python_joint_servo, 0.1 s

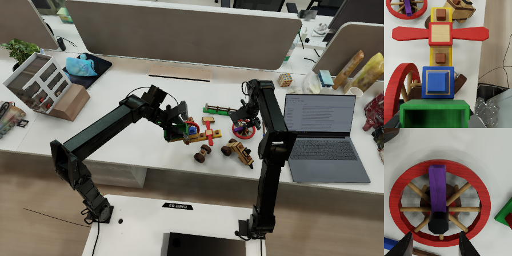R joints 4 130 124 -82 0 -110, 449 -275 79, 0 0 -100, 92 40 0, 41. L joints -30 98 89 -50 37 38, 310 12 198, 4 -73 -68, -98 -16 11, 52. Camera -101 -41 888, 52 3 -85, 9 -100 2
right.servo_j([0.071, 2.274, 2.159, -1.424, 0.002, -1.912])
right.gripper.move(0.041)
left.servo_j([-0.527, 1.707, 1.552, -0.868, 0.639, 0.658])
left.gripper.move(0.052)

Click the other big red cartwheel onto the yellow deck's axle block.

right.servo_j([0.071, 2.266, 2.080, -1.348, 0.003, -1.909])
right.gripper.move(0.042)
left.gripper.move(0.010)
